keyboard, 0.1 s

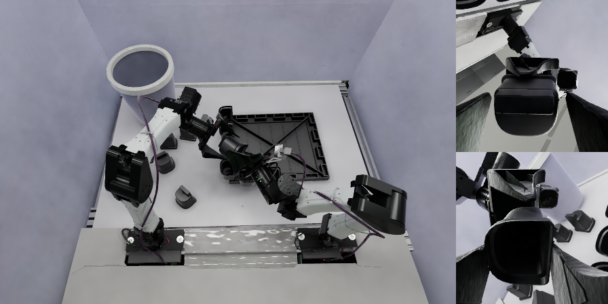R 20 700 395, -49 -23 84, 44 77 46, 60. L 0 709 422, 84 51 -18, 51 -62 59, 85. Camera 960, 0 87 49, 100 1 0

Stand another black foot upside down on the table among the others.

R> x41
